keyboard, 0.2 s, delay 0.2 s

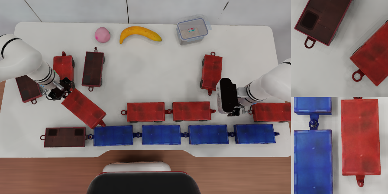R 323 745 163, 0 100 0, -1 0 100, 35. L -269 749 210, 0 100 -1, 63 1 78, 21. Camera 858, 3 97 26, 100 -3 0

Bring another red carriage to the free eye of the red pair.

L> d2 f11 s23 q14 x21
